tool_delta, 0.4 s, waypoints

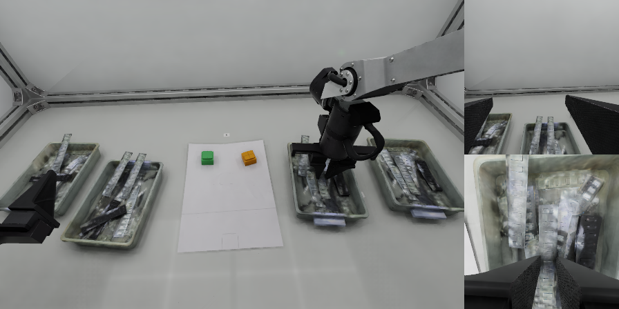R 197 417 321, 0 100 1, 100 0 -9, 19. L -310 251 198, 3 0 100, 100 -1 -3, 88. Camera 456, -2 73 68, 100 3 0

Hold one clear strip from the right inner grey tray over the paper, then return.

R500500506500499499510 L501500500500500500500
